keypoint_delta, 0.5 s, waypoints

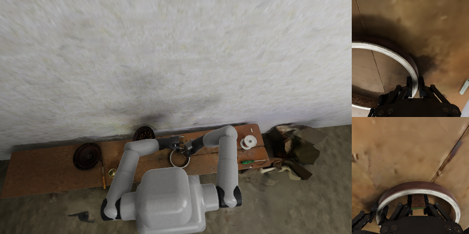R 56 1375 260, -8 100 -5, 53 0 -85, 17. L 3 1374 307, 14 99 2, -8 0 100, 11. Camera 1393, -1 92 39, 100 1 0

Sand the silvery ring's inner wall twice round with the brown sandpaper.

R505500503510501486492501514 L501500501500500487499499508
